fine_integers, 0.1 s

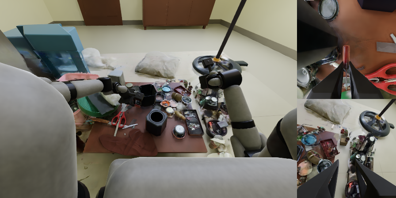R 593 -261 190, 78 -11 -61, 8 -96 27, 38. L 536 154 48, 8 -34 -94, -92 34 -21, 13. Base. Camera 66 62 578, 70 0 -72, 0 -100 1
59313,-26103,18951,26341,2774,12582,3751,53589,15370,4825,16623,-24667,5066,1252,0,0,0

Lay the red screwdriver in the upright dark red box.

58985,-25295,19238,25648,3797,12841,2717,53056,14960,7205,17087,-23796,4879,0,0,0,8
